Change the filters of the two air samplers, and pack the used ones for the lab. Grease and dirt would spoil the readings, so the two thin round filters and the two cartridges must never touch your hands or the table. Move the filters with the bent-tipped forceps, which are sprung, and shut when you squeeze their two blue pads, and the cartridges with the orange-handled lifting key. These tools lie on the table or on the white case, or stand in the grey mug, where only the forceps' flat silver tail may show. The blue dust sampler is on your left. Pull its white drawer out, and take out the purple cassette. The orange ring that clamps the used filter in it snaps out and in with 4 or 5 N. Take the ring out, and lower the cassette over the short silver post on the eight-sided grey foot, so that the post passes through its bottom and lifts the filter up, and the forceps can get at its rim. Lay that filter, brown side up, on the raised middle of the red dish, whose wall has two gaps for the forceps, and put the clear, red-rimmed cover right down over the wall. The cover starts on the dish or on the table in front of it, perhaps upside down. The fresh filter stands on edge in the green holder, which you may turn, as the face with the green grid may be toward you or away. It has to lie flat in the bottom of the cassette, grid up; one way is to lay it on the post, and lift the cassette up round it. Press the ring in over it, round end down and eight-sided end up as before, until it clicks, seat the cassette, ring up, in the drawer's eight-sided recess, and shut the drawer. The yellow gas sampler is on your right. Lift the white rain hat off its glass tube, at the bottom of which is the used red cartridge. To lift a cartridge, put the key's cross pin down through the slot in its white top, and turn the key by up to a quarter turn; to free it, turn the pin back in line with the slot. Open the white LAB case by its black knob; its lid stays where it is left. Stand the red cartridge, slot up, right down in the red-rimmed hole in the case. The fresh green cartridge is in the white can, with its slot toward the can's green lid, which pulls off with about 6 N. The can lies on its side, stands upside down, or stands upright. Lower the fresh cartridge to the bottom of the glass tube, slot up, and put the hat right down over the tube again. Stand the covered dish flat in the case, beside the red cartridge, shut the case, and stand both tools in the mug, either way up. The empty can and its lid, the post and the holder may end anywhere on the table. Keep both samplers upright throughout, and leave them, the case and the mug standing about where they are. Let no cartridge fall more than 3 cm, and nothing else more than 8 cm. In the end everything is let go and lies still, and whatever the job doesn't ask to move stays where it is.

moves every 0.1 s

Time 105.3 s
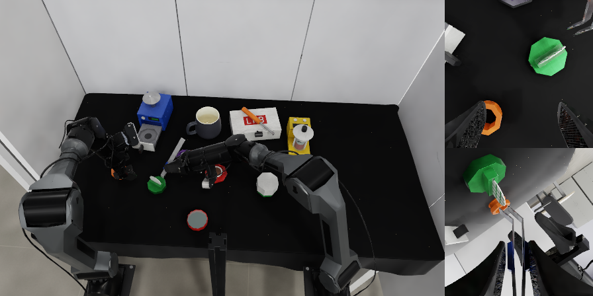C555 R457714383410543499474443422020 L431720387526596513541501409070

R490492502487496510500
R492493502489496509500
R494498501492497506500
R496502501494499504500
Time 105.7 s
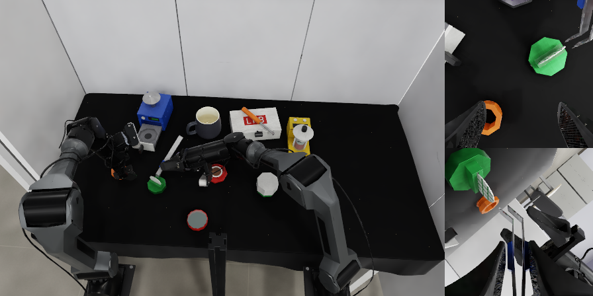C555 R454713383407536493481435426020 L431720387526596513541501409070

R496505501495499502500
R497505501496499502500
R498503501497499502500
R498500500498499502500
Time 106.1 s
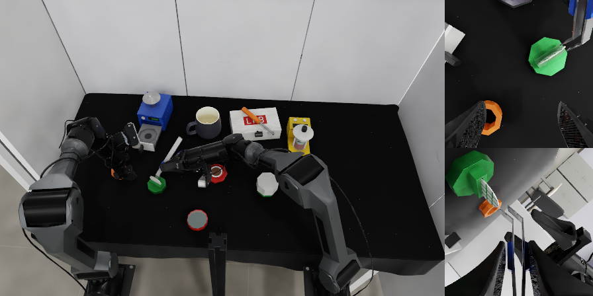C555 R454715384407536493480434428020 L431720387526596513541501409070

R499498500498499502500
R499498500498499502500
R499498501498499502500
R499498501498499502500
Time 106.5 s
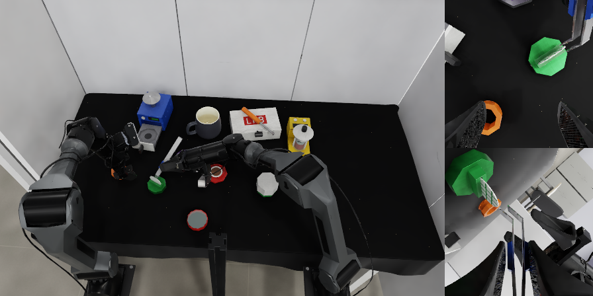C555 R454715384407536493480434427020 L431720387526596513541501409070

hold
hold
hold
hold
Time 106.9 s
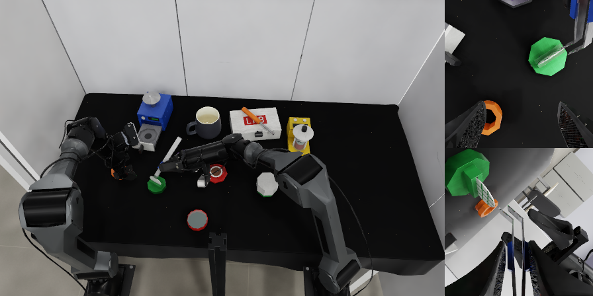C555 R453715383406534491483433428020 L431720387526596513541501409070

hold
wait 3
R500505501499500501500
R499509501
R498510502
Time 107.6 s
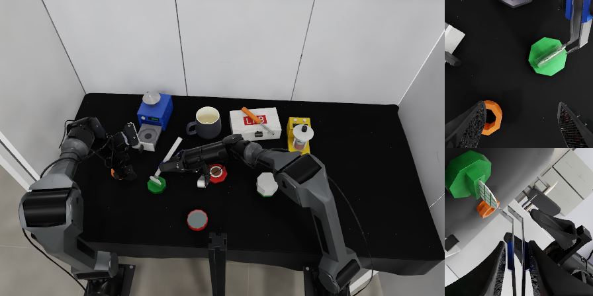C555 R453717384406533491483431429020 L431720387526596513541501409070

R498510501
R498508501
R497507501
R498505500
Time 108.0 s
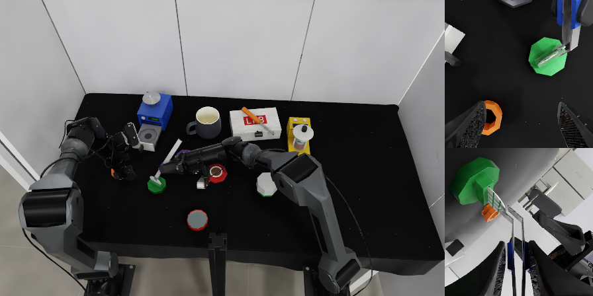C555 R453720384406533491482431429020 L431720387526596513541501409070

R499502499
hold
hold
hold
hold
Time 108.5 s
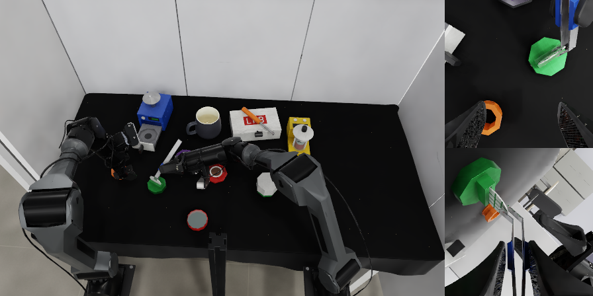C555 R453720385406533491483432429020 L431720387526596513541501409070

R499500499500500500493
R500500499500500500493
R500500500500500500495
hold
